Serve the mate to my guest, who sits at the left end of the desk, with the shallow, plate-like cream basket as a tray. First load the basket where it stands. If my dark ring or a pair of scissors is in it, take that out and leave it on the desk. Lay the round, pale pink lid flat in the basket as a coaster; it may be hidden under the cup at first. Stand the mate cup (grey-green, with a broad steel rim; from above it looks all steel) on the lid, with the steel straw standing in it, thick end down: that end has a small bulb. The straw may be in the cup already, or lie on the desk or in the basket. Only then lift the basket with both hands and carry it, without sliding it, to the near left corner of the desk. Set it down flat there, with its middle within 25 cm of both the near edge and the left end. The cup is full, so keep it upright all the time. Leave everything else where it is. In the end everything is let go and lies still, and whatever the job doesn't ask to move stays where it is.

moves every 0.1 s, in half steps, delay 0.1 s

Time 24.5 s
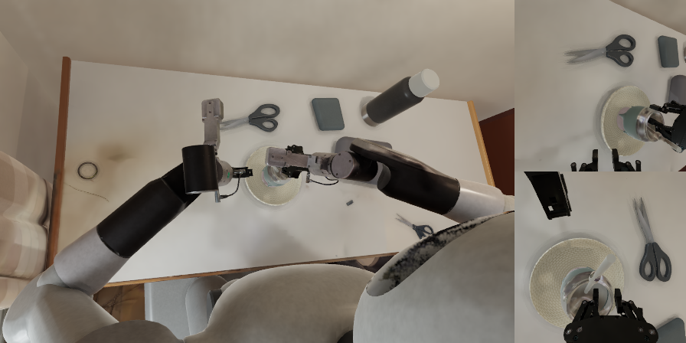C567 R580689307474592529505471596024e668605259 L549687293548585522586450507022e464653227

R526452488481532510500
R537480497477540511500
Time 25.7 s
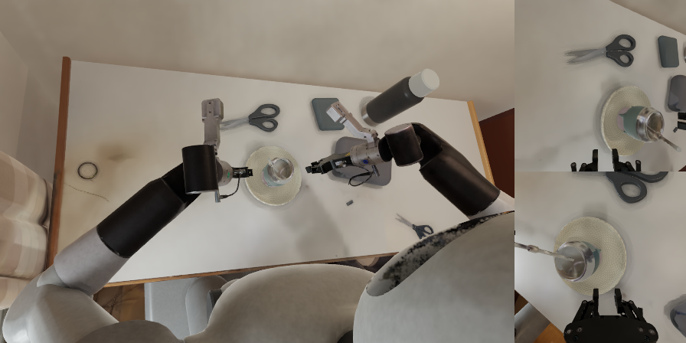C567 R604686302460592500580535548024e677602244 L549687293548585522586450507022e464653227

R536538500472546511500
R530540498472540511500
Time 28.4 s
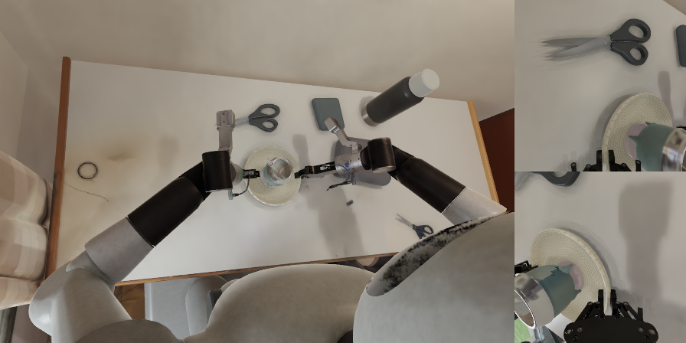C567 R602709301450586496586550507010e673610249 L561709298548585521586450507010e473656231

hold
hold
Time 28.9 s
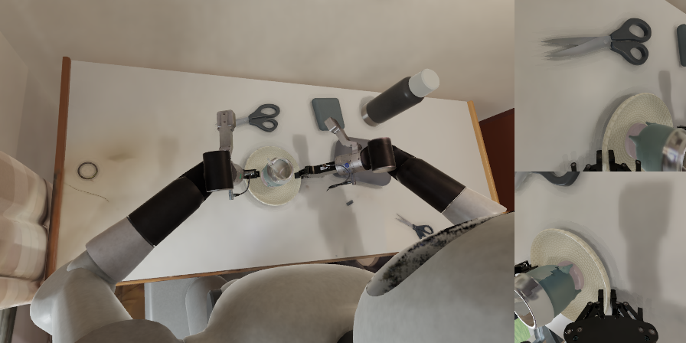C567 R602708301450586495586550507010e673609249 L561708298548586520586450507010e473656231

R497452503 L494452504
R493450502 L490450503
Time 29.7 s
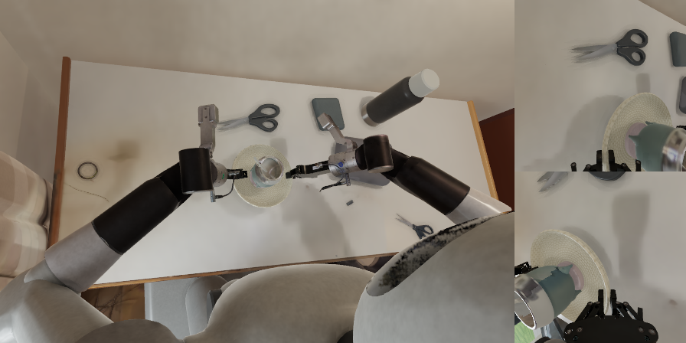C567 R585697297450587496586550507010e672609251 L545697293548585521586450507010e456648226

R409500471 L405500474
R409500469e468544529 L406502472
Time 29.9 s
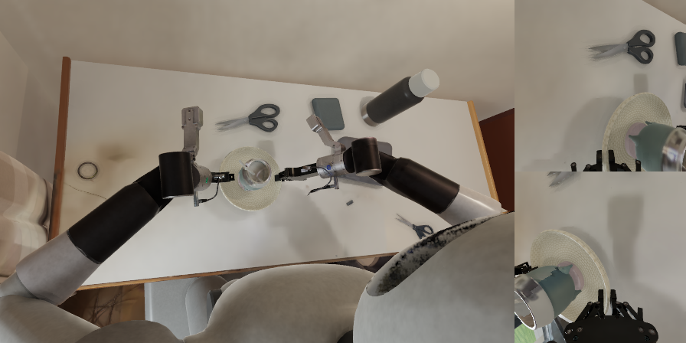C567 R576698294450587496586550507010e670612254 L536697291548585521586450507010e449644221

R407500468e464550527 L404502471
R406502465 L404502471
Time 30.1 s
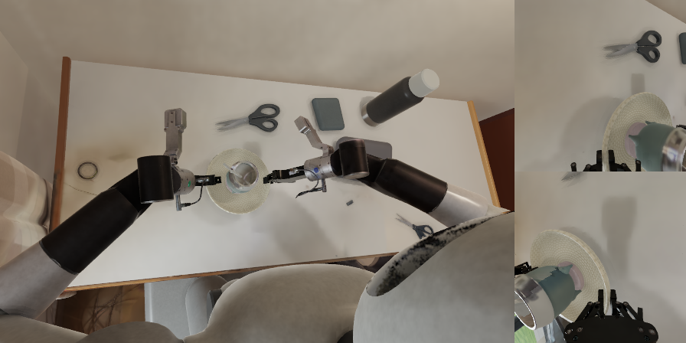C567 R567698291450587497586550507010e666616257 L527697288548585521586449507010e443639216

R407500468 L404500471
R407498468 L405500474
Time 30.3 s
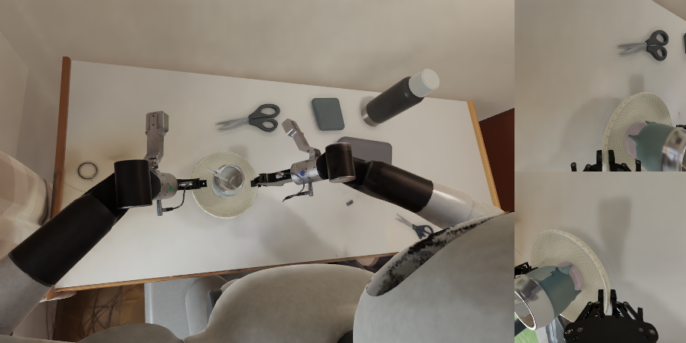C567 R560698289450587497586550507010e663619260 L520697286548585521586449507010e438634212

R408500466e442560524 L404502471
R409500464e437566515 L405502469
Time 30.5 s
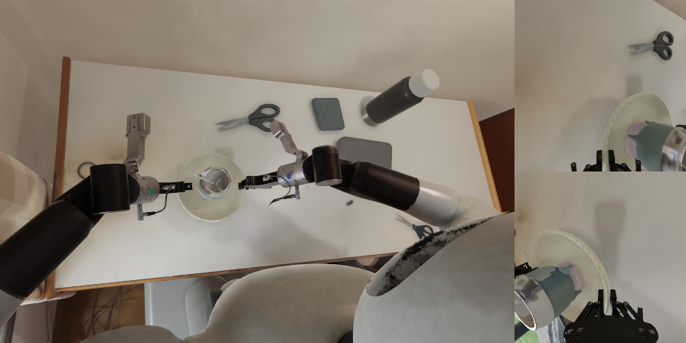C567 R551697287450587497586550507010e658623263 L511697283549585521586449507010e433626208

R407500464 L404502471
R406500465 L404502471
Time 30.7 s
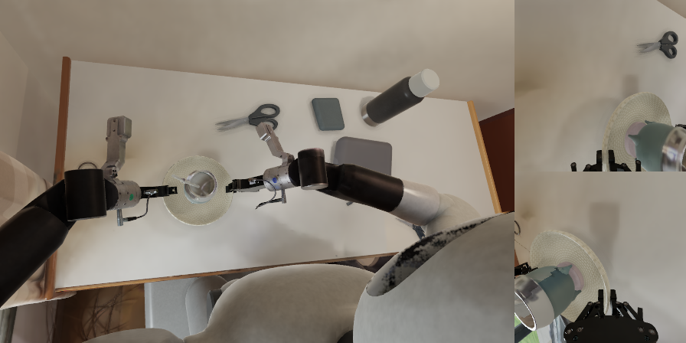C567 R540698283450587496586550507010e650630265 L500697280549585521586449506010e428614204

R407498468e420558509 L403502473
R406500465e416560501 L404504471
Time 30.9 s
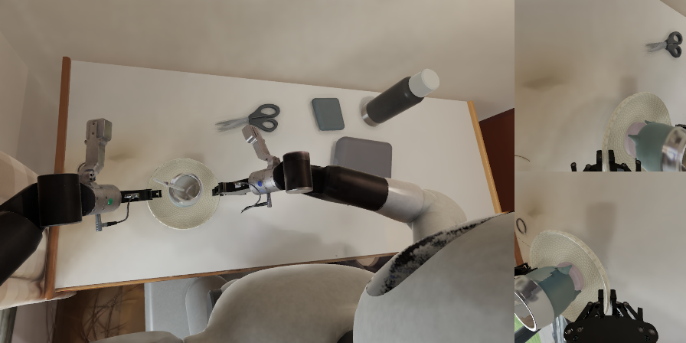C567 R534698282450587497586550507010e644634267 L493697278549585521586449506010e426606203

R407500464 L404504471
R411498465 L409504471
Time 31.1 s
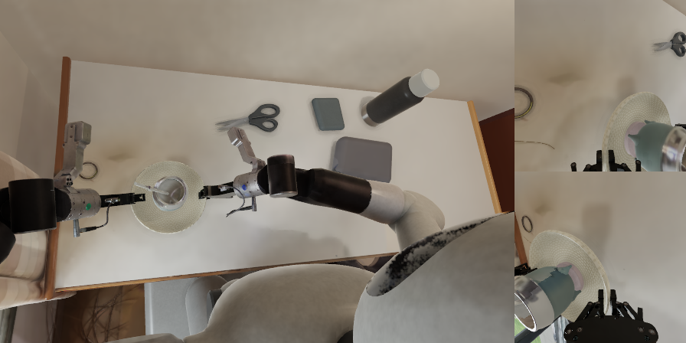C567 R525698279450587497586550507010e636639267 L484697275549585521586449506010e425595204

R426502470 L424510476
R439508475e440530489 L437514479e502458518
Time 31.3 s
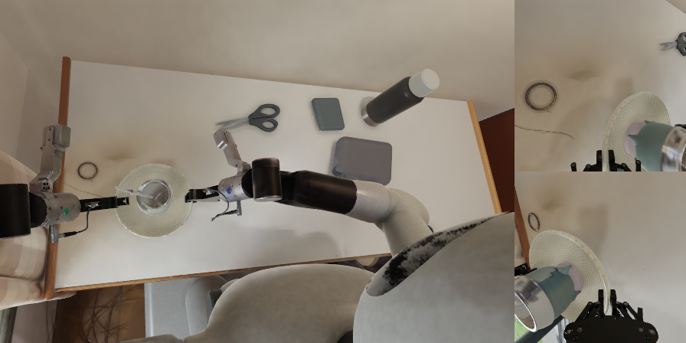C567 R517698276450587497586550507010e629642268 L476697273549585521586449506010e424587206

R462518482e459528483 L458524487e502492507
R476526485 L474534490
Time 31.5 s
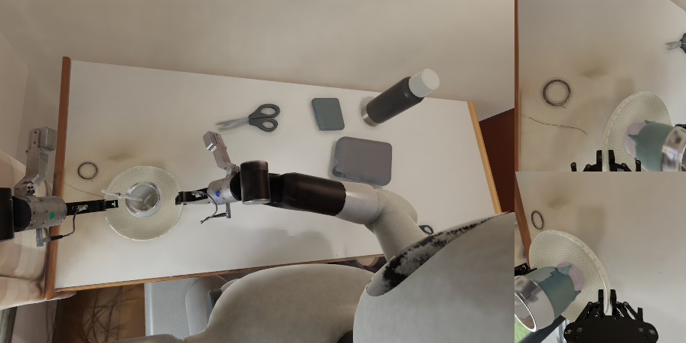C567 R512700275450587497586550507010e624644267 L471698271548585521586449507010e425584207

R488530491 L487538495
R494528493 L492536499
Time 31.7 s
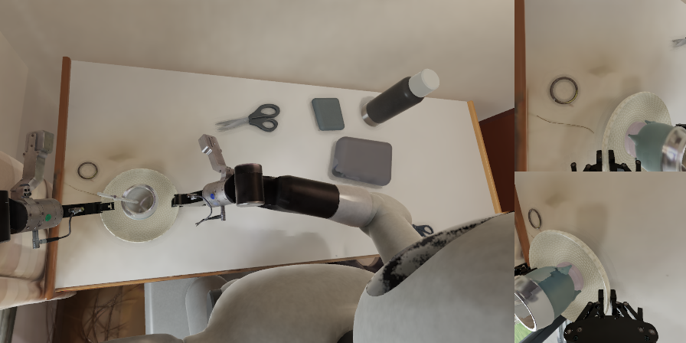C567 R510703274450587496586550507010e622646266 L469702270548585521586450506010e424587206

R498522495 L496528500
R498514495 L496520500
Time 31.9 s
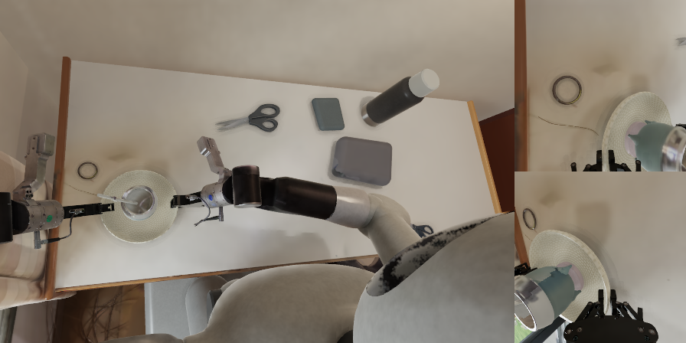C567 R510706274450587496586550507010e622647265 L469705270548585521586450507010e424591205

R497510497e494512487 L493516502
R495510496e495514485 L493516502
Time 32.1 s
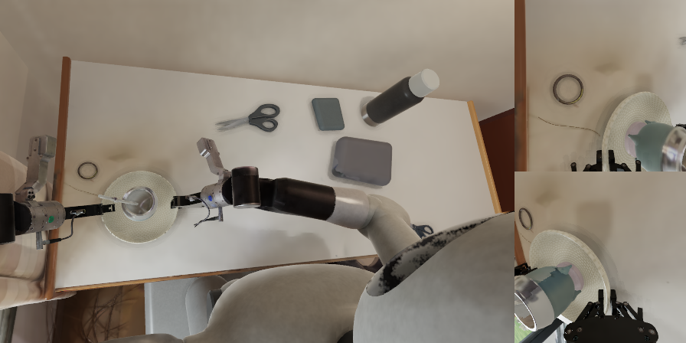C567 R510707274450587496586550507010e622647264 L469707270548585521586450507010e424593204

R496504494498500499514 L493510502502498501514
R497498497500500500512 L495504502502498501512
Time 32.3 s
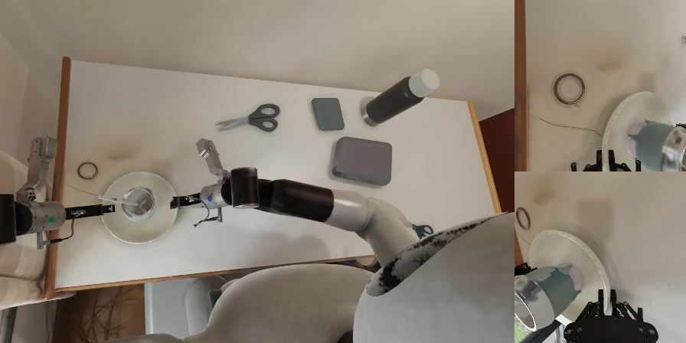C567 R510709274451587496587550507010e621649263 L469708270548585521586450507010e425595203

R497496497499500502510 L496502500500500500510
R496496499 L501502496
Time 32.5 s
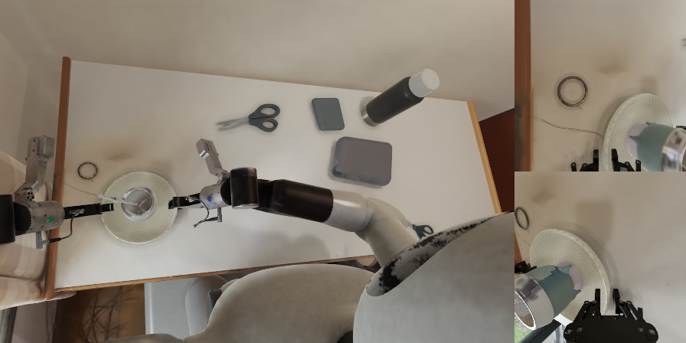C567 R510709273450587496586550507020e621649263 L468708271548585522586450507020e425595203

hold
hold
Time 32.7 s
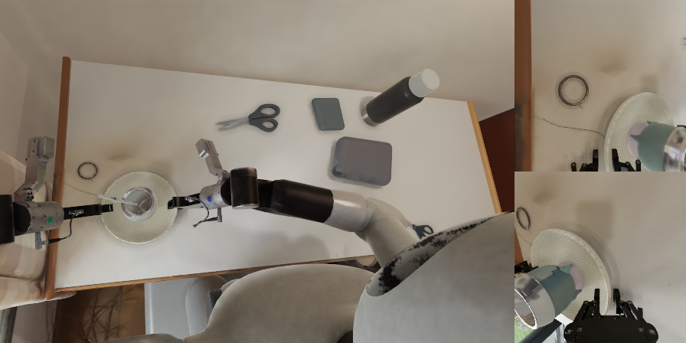C567 R509708273450587496586550507021e621649263 L468708270548585521586450507021e424594203

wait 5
R516472502 L486470493
R532442501 L471442485
R540414508 L453420478498502506500
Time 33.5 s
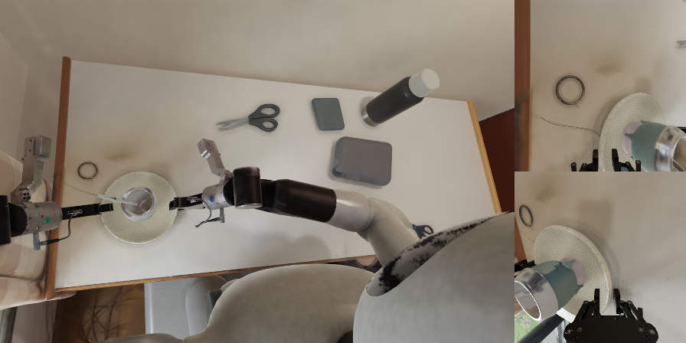C567 R511705273450586495586550507021e623648263 L468704270550584523585448507021e425588206

R540400508 L454406475496502505500
R530410511 L459414483498502506500
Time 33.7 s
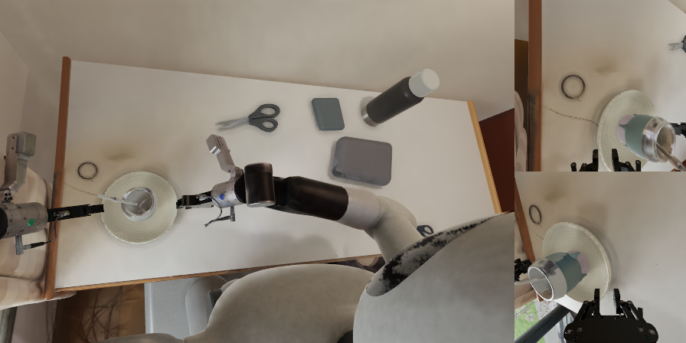C567 R515696273450587495586550507021e627646264 L464695268549584522585448508021e427574211

R523424508 L467428490e527426484
R511460504 L482460496e511470476
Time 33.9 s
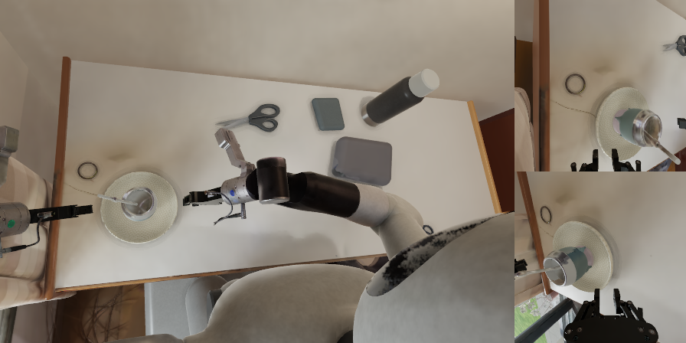C567 R519685273450587495586550507021e629643266 L460686266548585521586450508021e430562212

R502486505 L492484504
hold
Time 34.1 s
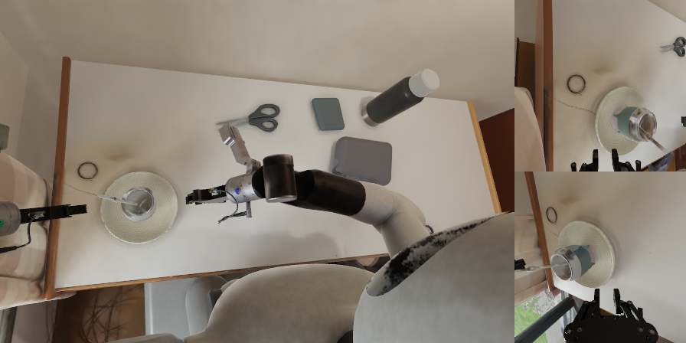C567 R519683274450586496586551507021e630643267 L459684266548585521586450507021e431561210

hold
hold
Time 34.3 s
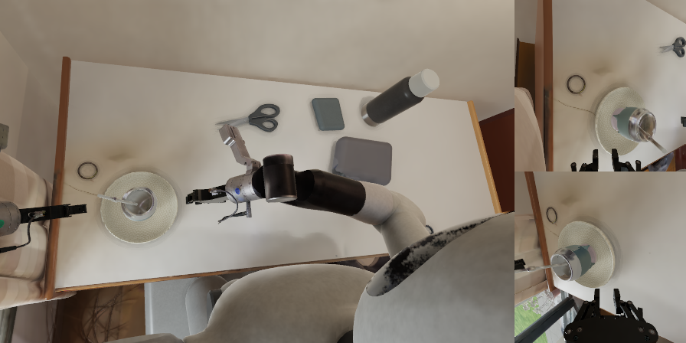C567 R519683274450586496586551507021e630643267 L459684266548585522586450507021e431561210

hold
hold
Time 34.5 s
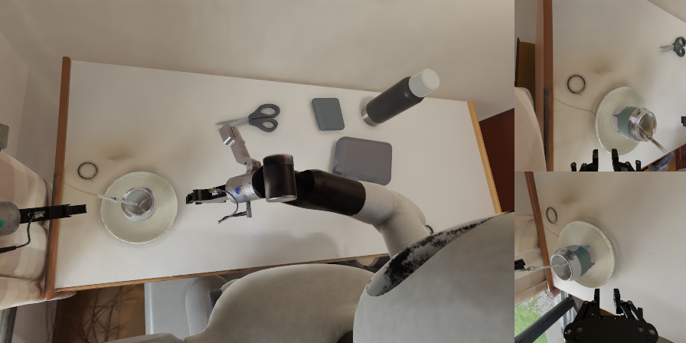C567 R519683274450586496586550507021e630643267 L459684266548585521586450507021e431561210

hold
hold
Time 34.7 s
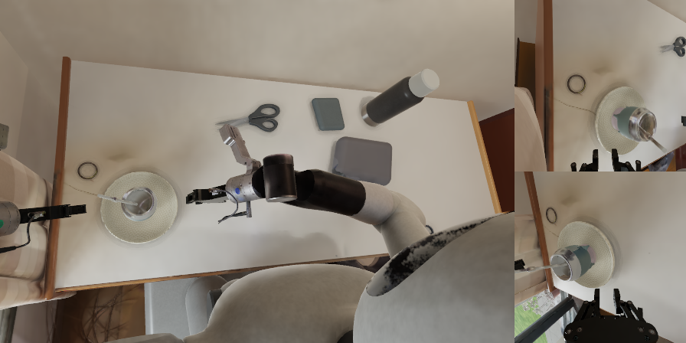C567 R519683274450586496586550507021e630643267 L459683266548585521586450507021e431561210

hold
hold
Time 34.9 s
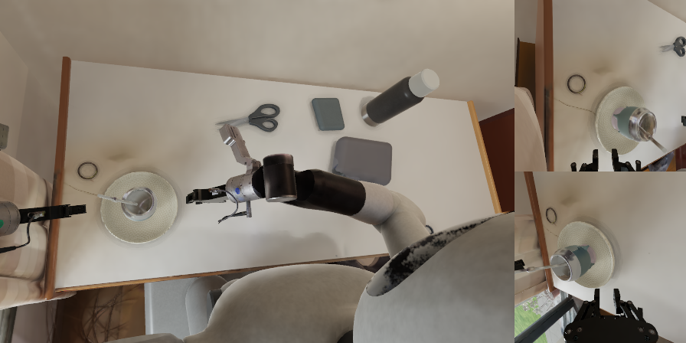C567 R519683274450586496586550507021e630643267 L459683266548585521586450507021e431561210

hold
hold
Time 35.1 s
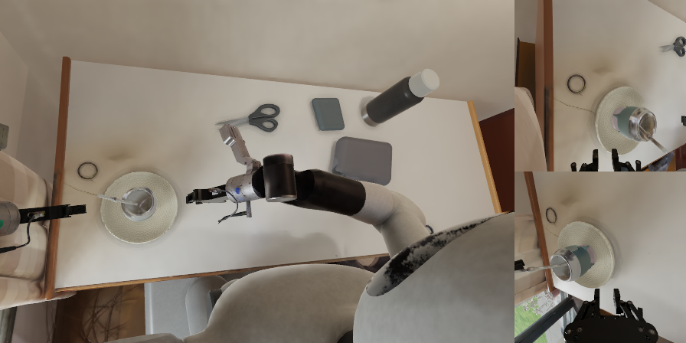C567 R519683274450586496586550507021e630643267 L459683266548585521586450507021e431560210

hold
hold
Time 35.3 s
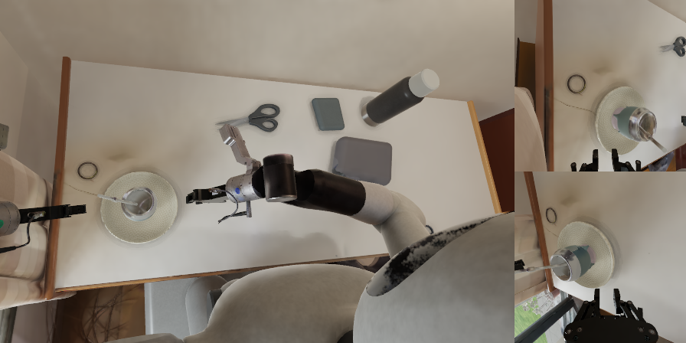C567 R519683274450586496586550507021e630643267 L459683266548585521586450507021e431560210

done
